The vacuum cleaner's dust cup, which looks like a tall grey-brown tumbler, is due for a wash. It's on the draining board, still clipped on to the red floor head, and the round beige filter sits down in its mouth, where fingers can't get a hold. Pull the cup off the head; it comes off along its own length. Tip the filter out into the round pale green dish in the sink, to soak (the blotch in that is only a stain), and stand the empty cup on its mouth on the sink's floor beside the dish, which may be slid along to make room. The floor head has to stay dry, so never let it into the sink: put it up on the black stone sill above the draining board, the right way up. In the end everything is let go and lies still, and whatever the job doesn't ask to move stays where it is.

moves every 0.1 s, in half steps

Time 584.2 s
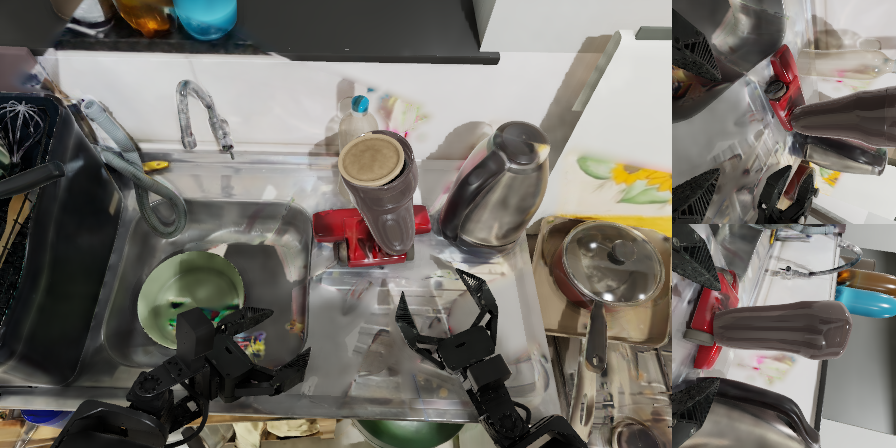C561 R533677331464497593592483535095e592641205 L486686309571541557569476432095e428640189

R488504502504502501500e514504529 L511508507
R488502502505502503500e522502533 L508506506500502500500
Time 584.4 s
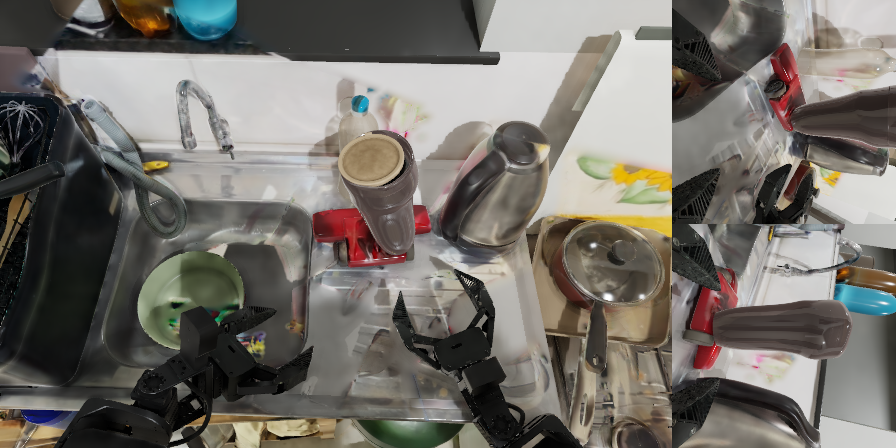C561 R533678331465495594593483534095e593641207 L486687309571541557569476432095e429641190

R485504501 L508508506
R488504502504500501500 L508506506
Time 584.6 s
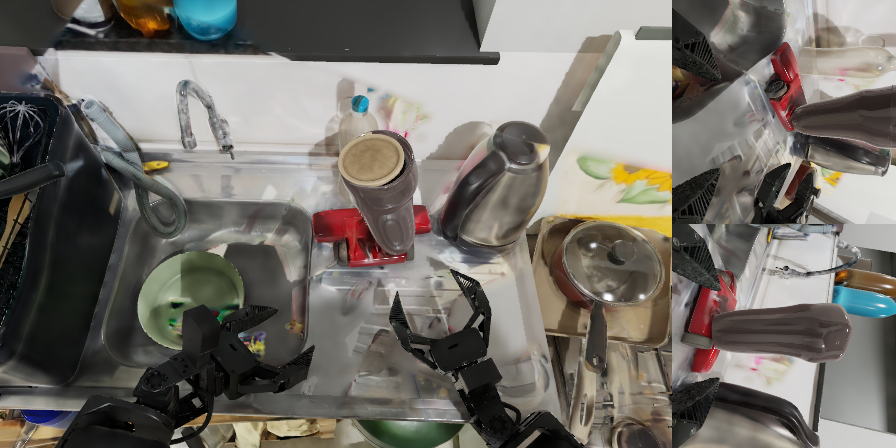C561 R532678331465494593592483534095e594641210 L487688310571541557569476431095e429641190

R491502503 L508506504501502497500
R492502503e511500520 L505502503
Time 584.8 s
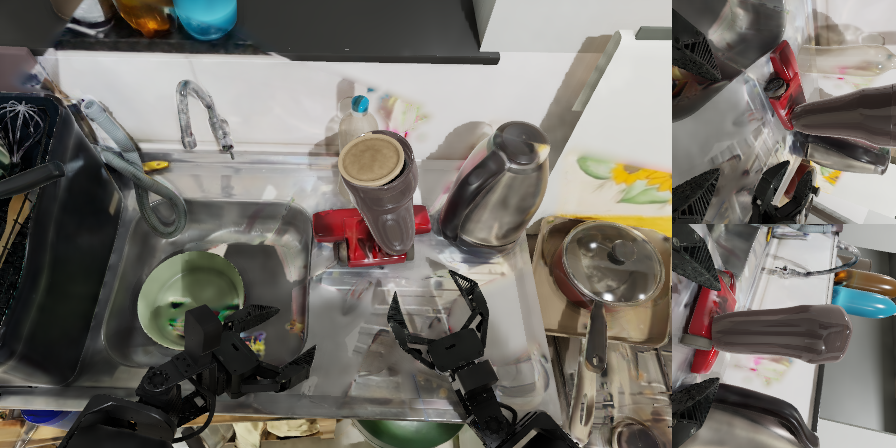C561 R531678332466493594593483533095e593642211 L487688310572541557568476431095e429641191

R496498501e516498516
hold
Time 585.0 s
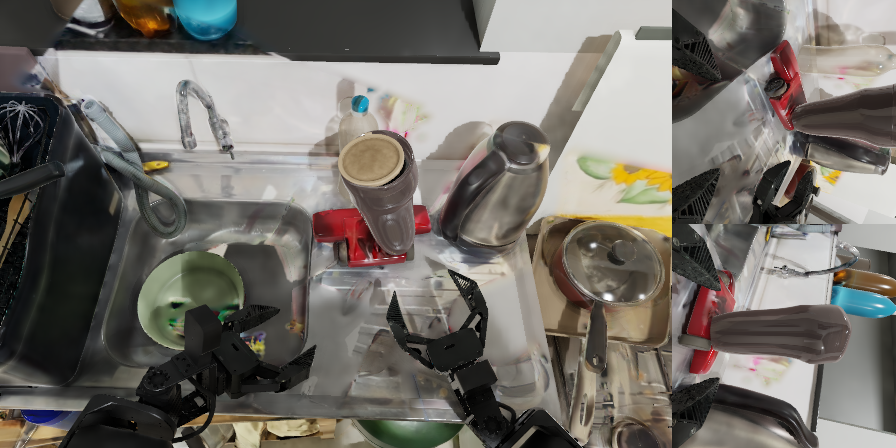C561 R531678332465493593593482533095e595641212 L488688310572540556568476431095e429641191

hold
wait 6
R491502522
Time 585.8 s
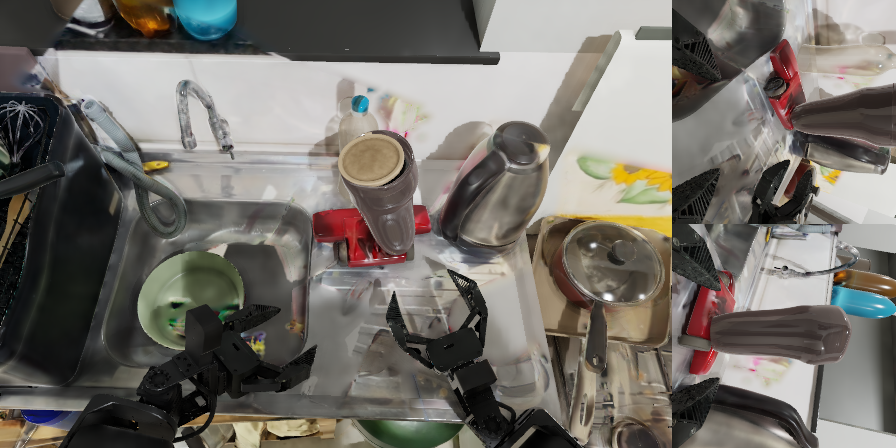C561 R530679332465493593593482533095e594642213 L488688310572540556568476431095e429641191

R483506544
R477504558
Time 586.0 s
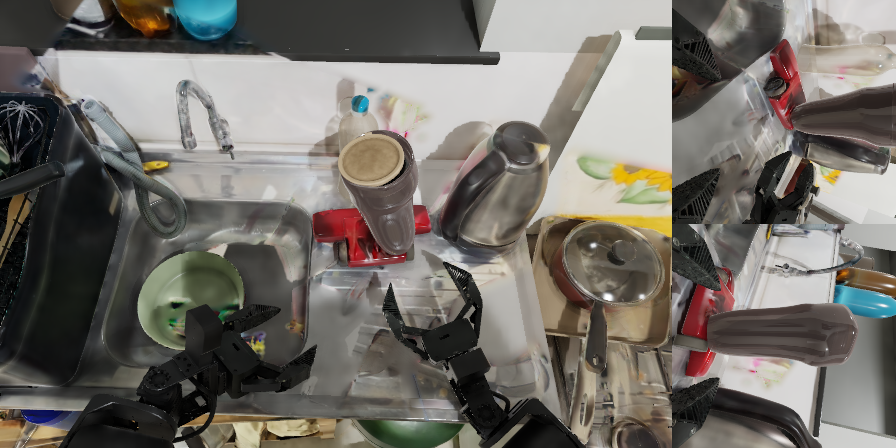C561 R529679337465493593593482533095e592643217 L488688310572540556568476431095e429641191

R475504559e485510562
R475502559e488508565
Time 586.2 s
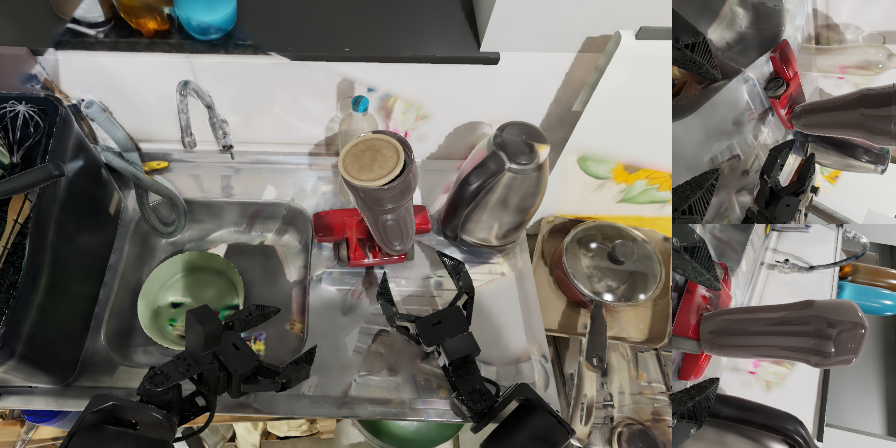C561 R527680342466493594593483533095e591644222 L488688310572540556568476431095e429641191

R473500558
R475498559
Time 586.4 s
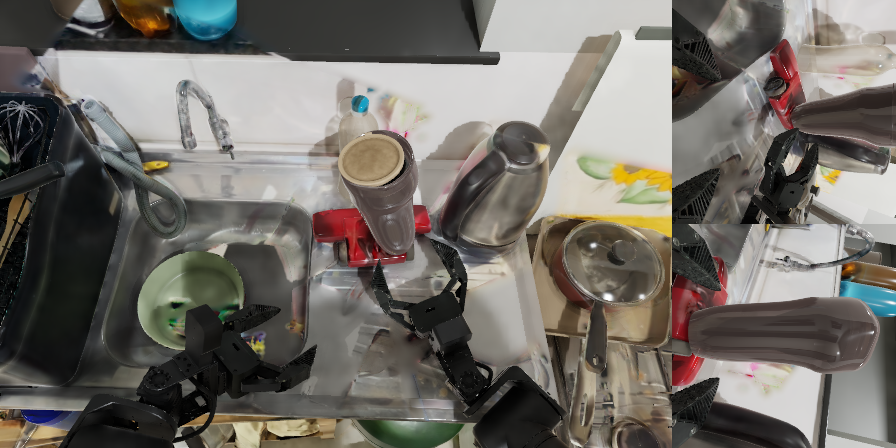C561 R524680348465493594593482533095e589645228 L488688310572540556568476431095e429641191

R475498557
R480496547
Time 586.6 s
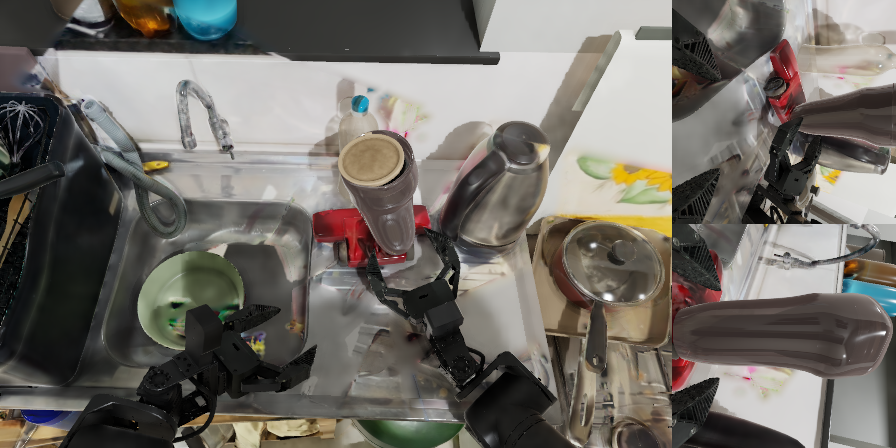C561 R523680352465493593593482533095e587645231 L488688310572540556568476431095e429641191

R485496537e496496544
R491498518e504496530
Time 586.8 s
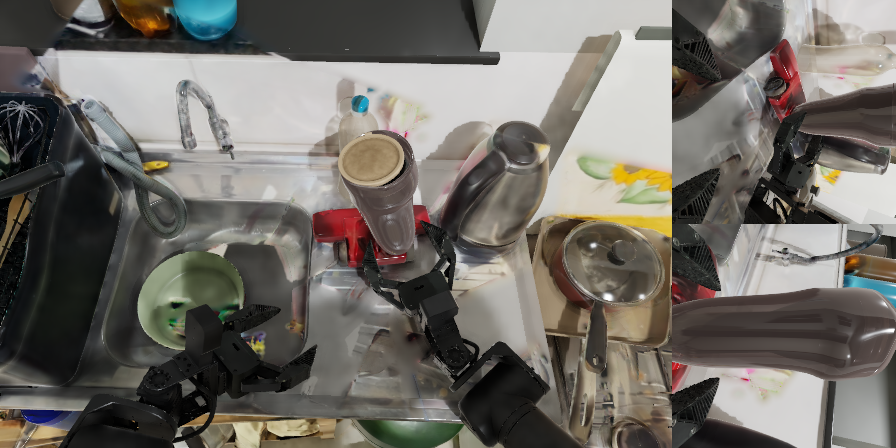C561 R521680356466493594593483533095e585645235 L488688310572540556568476431095e429641191

R494498506
R500502500500498500460
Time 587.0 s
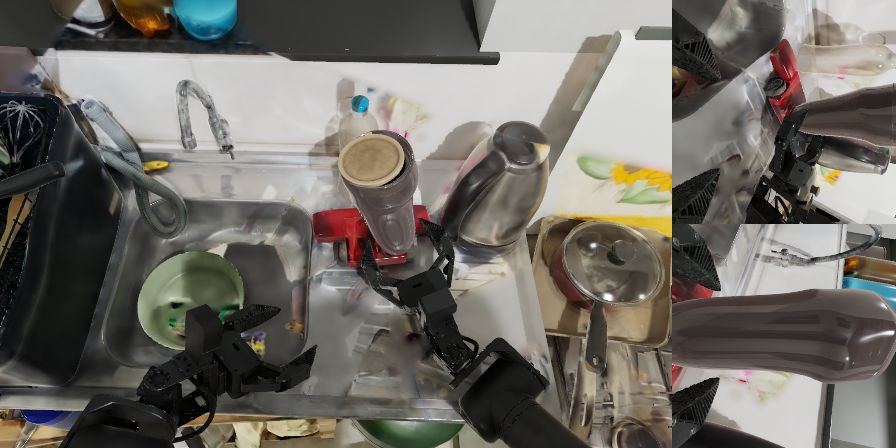C561 R521680357465493593593483533093e586645236 L488688310572540556568476431095e429641191

R500502500500498500460
R500500500500500500460
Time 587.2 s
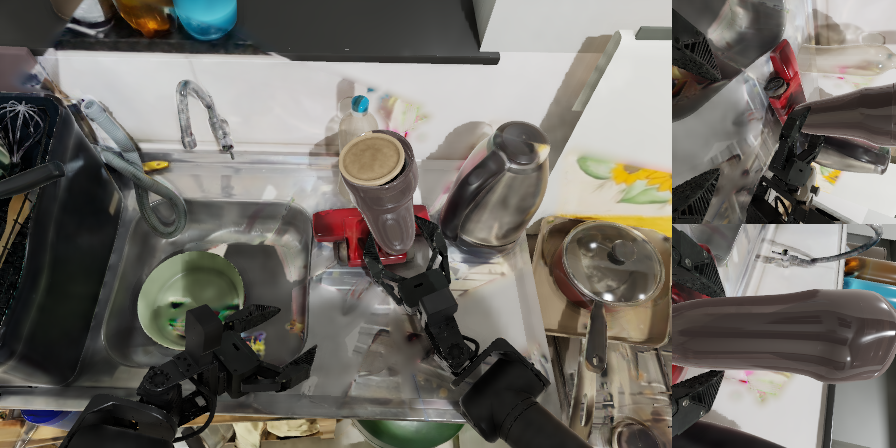C561 R521680357465493593593483534078e586645237 L488688310572540556568476431095e429641191

R500500500500500500460
R500500500500500500460
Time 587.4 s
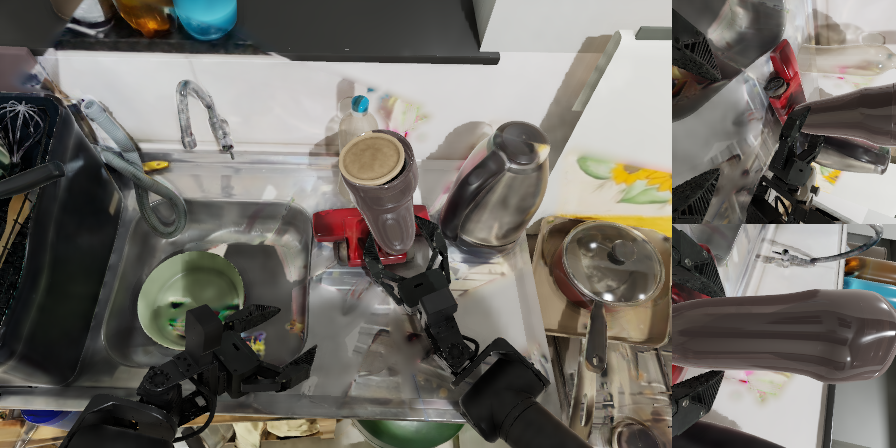C561 R521680357465493593593483534079e586645237 L488688310572540556568476431095e429641191

R499500498500500500460
R499494498
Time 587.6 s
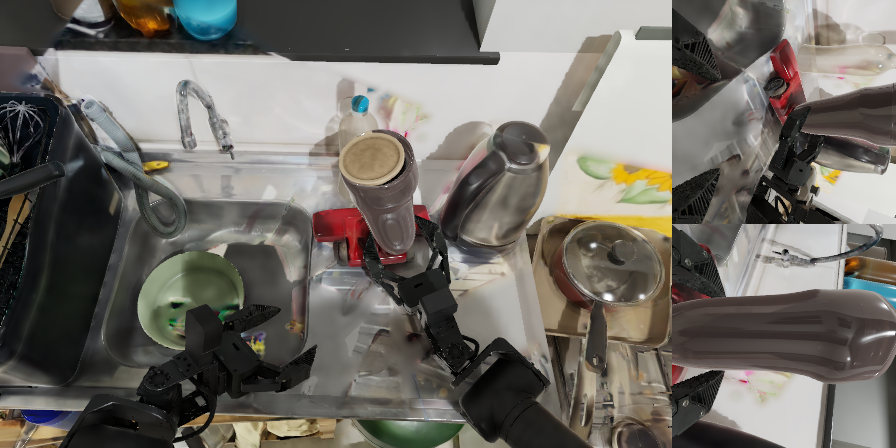C561 R521680357465493593593483534079e586645237 L488688310572540556568476431095e429641191

R500490500
R502484493
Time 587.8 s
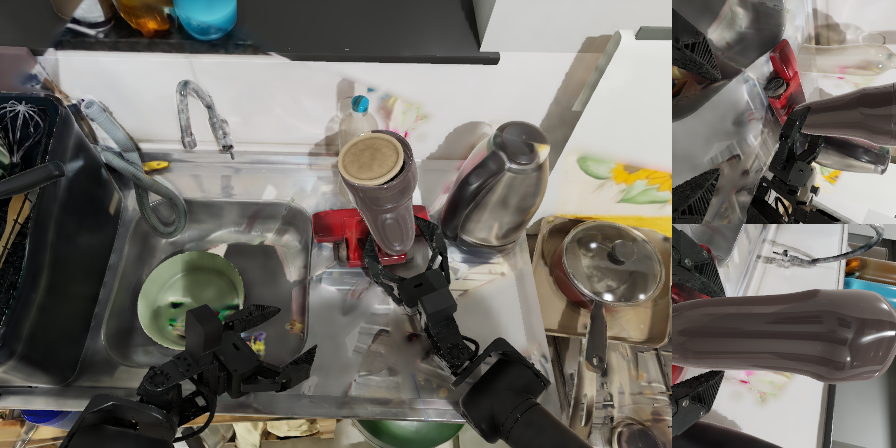C561 R521680356465494593592482534079e587644236 L488688310572540556568476431095e429641191

R503478489501496502490
R503478478498488501490e550488492
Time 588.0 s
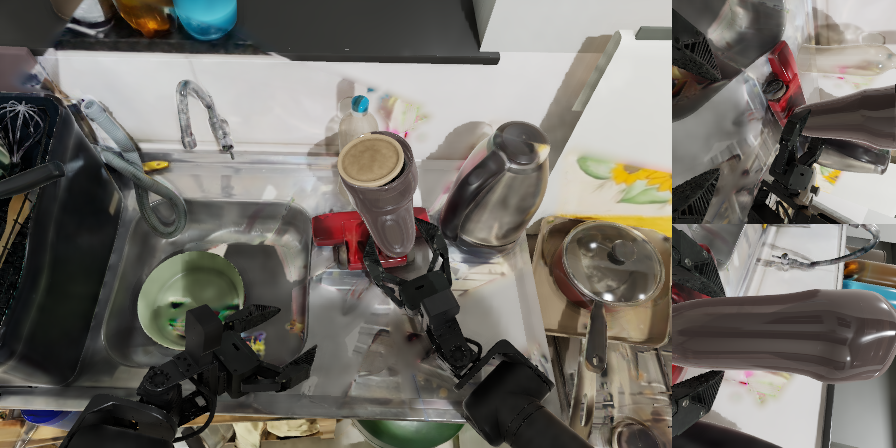C561 R520679355464494593592483535079e588644235 L488688310572540556568476431095e429641191

R506480473496482499490e563482492
R503482465494474500490
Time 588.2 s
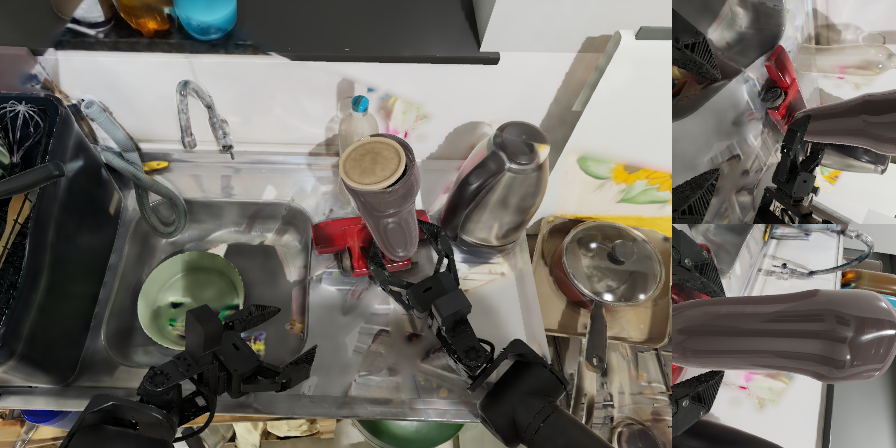C561 R521678352456497590589484543079e596642234 L488688310572540556568476431095e429641191

R502484461492470501490
R504486463491468499490
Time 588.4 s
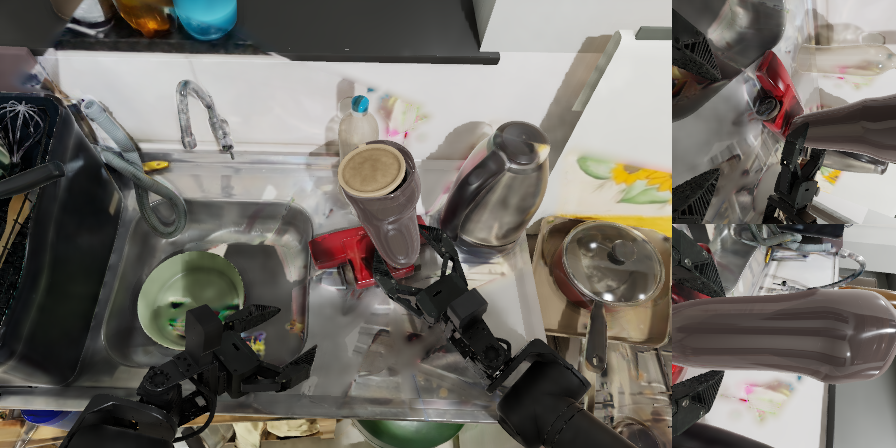C561 R521677347446501584583486554079e602639233 L488688310572540556568476431095e429641191

R505486465491468499490
R504486469491468499490
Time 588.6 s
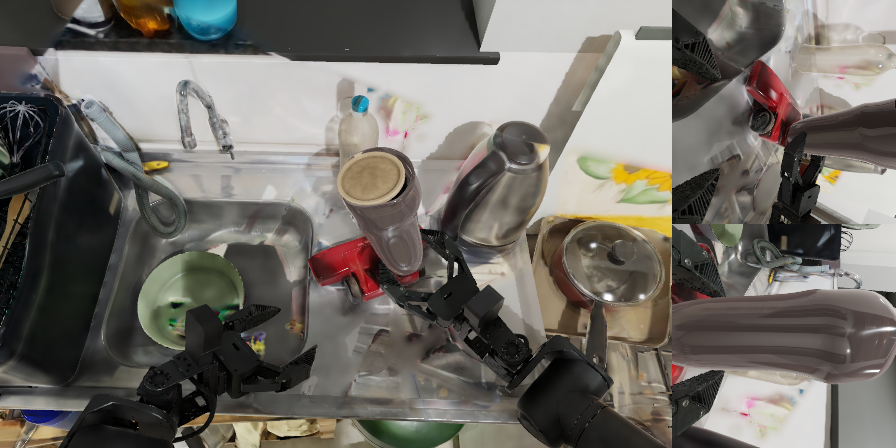C561 R521677343436505577576488564079e608636234 L488688310572540556568476431095e429641191

R504486473491470499490
R504486488496482499490
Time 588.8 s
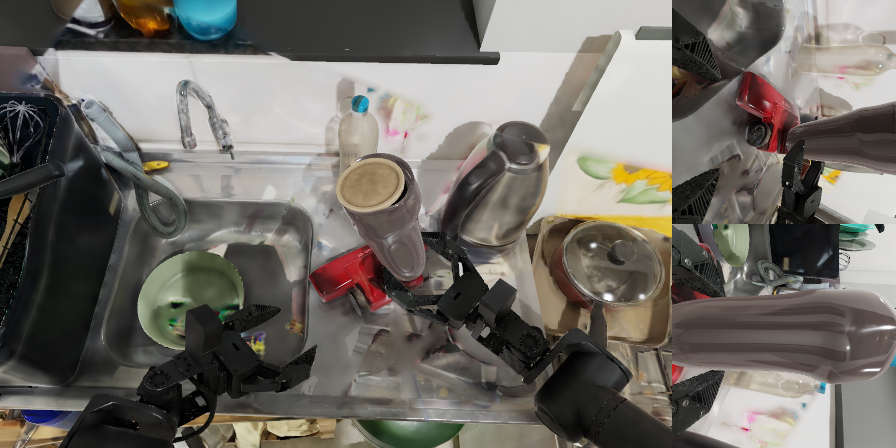C561 R521677341429508570570490571079e612634235 L488688310572540556568476431095e429641191

R503488489496482501490
R497490486494478502490
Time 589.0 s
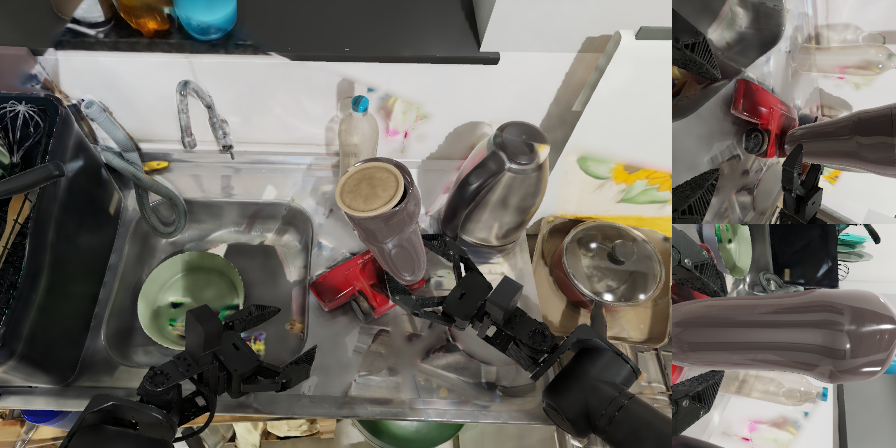C561 R521678339424510565564492576079e614632236 L488688310572540556568476431095e429641191

R502488493496480501490
R501486496496482501490
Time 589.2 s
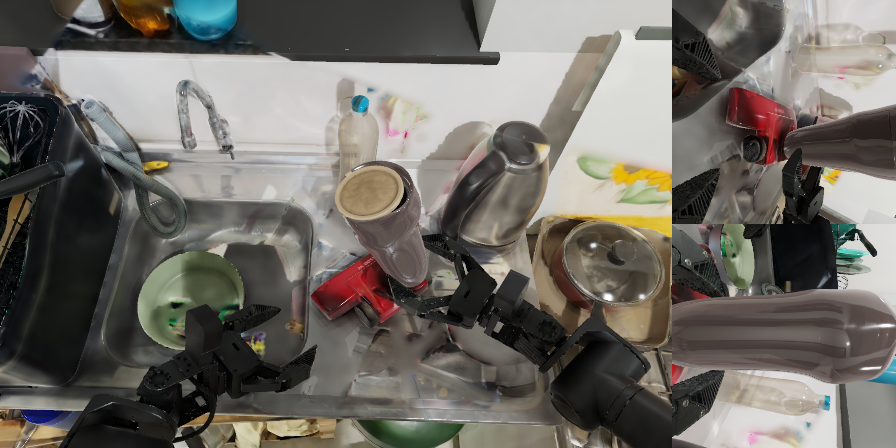C561 R521678338421511560560494580079e615631238 L488688310572540556568476431095e429641191

R500486494496482499490
R501486496496484499490
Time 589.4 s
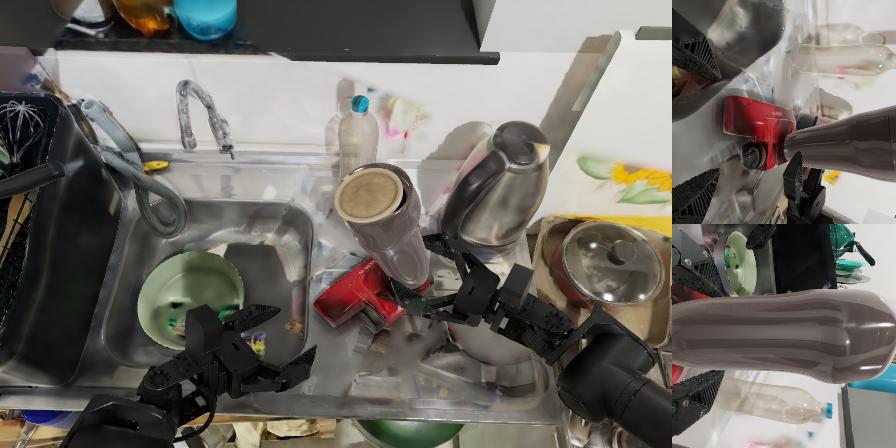C561 R522678336416513553553496584079e617629240 L488688310572540556568476431095e429641191

R498492501498486501490e497500509
R497498503499488503490e489506510
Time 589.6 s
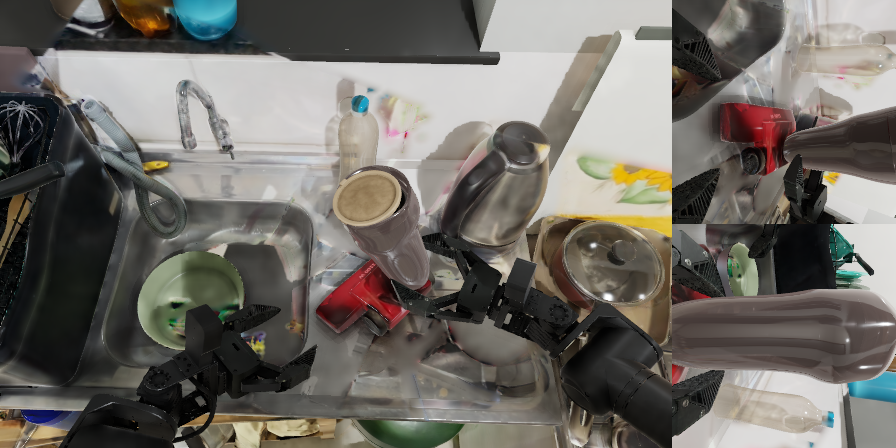C561 R521677335414514549549497587079e617629240 L488688310572540556568476431095e429641191

R499496509
R500496506
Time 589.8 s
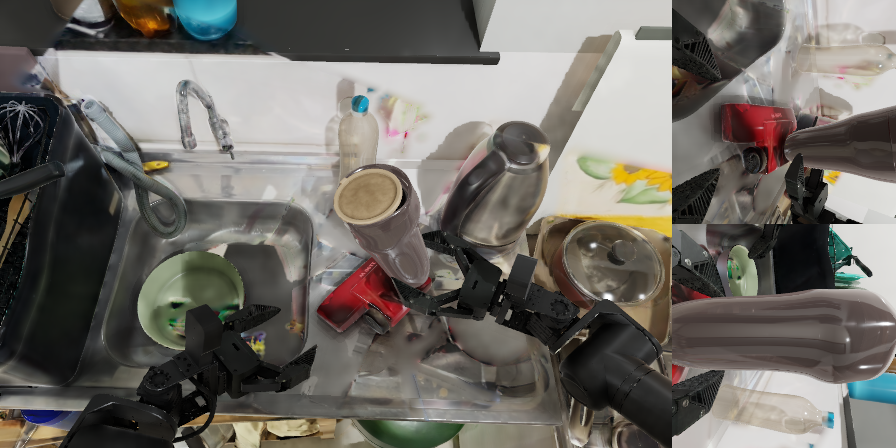C561 R521677336413514547547497588079e616629241 L488688310572540556568476431095e429641191

R499496503
R499496503
R499496503
R499496503
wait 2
L515512512
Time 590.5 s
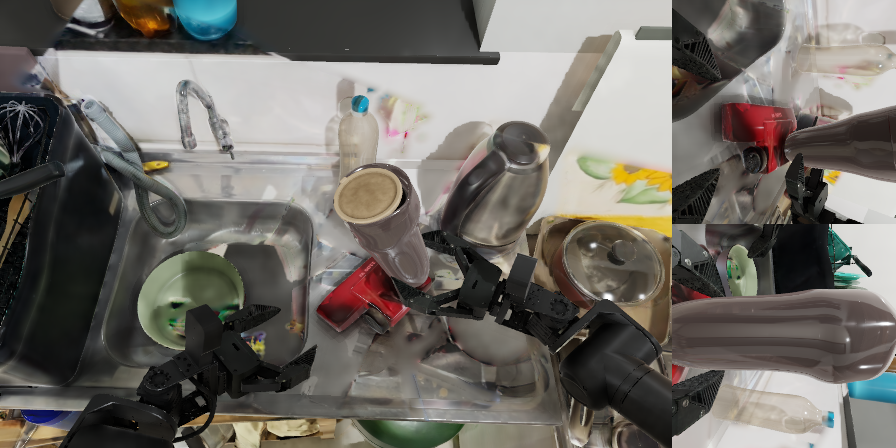C561 R521677336413514547548498588079e616629241 L488688310572540556568476431095e429641191

L532524525498498501500
L544528530
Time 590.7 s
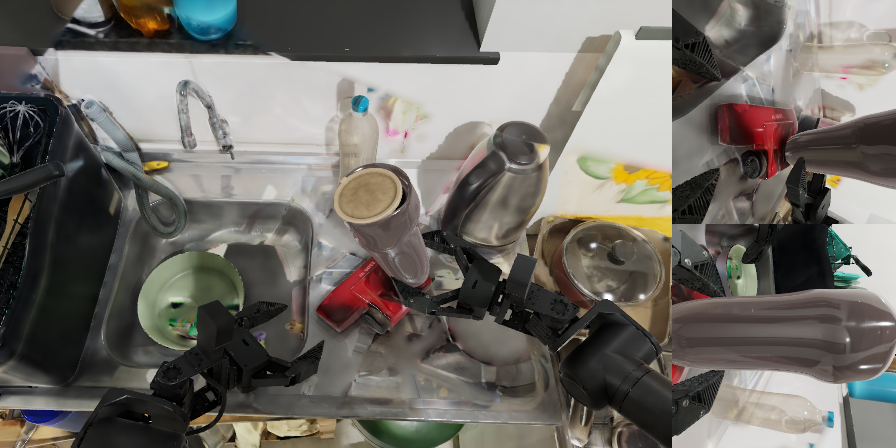C561 R521677336413514547548498588079e616629241 L490691313571541557568476431095e432643193

L540524527
L525514517
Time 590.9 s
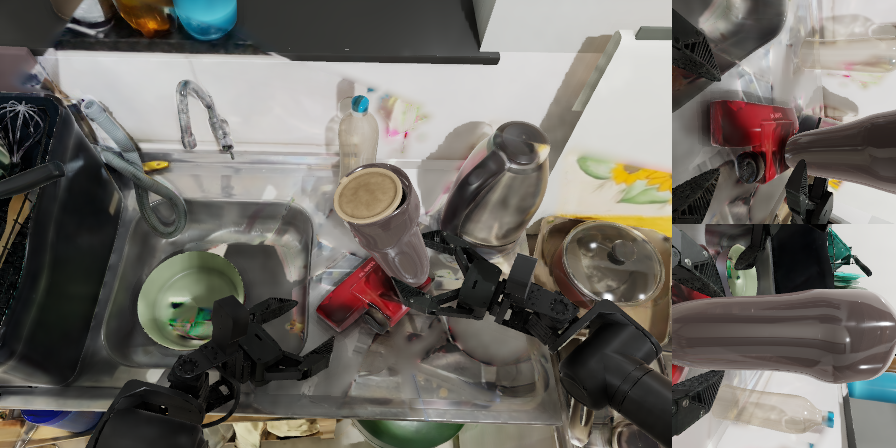C561 R521677336413514547548498588079e616629241 L495694316571541557568476431095e435644197

L520512515
L518514515
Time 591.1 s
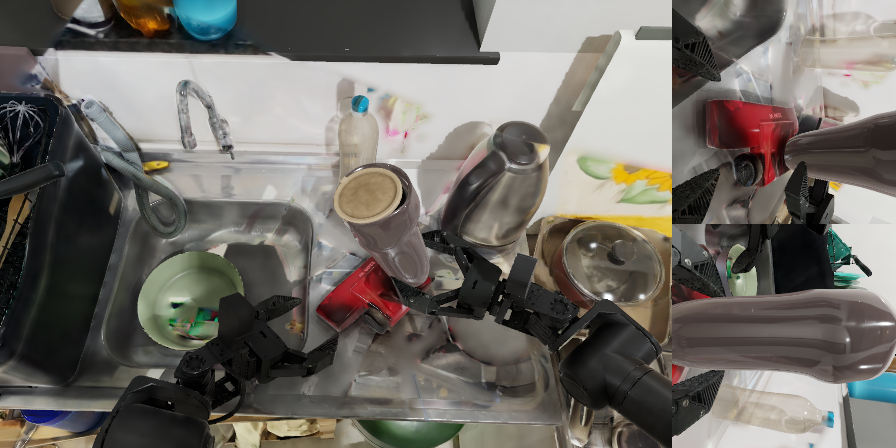C561 R521677336413514547548498588079e616629241 L497695317571541557569476431095e436644199

L520514515
L515510512
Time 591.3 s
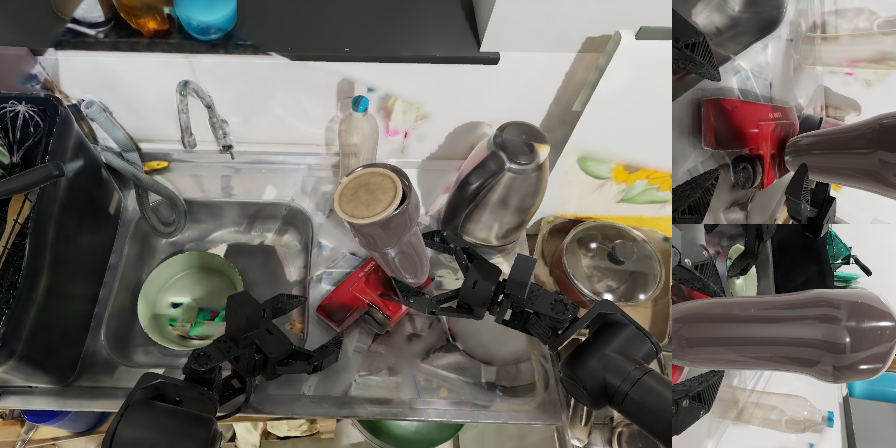C561 R521677336413514547548498588079e616629241 L499696318571541557568476431095e438645200

L511508509
L509508508
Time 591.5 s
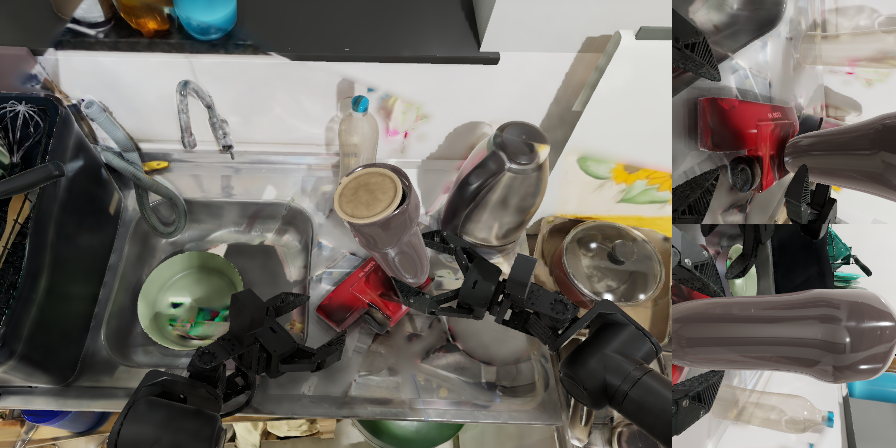C561 R521677336413514547548498588079e616629241 L500697319571541557568476431095e439645201

L508508506
L508506506
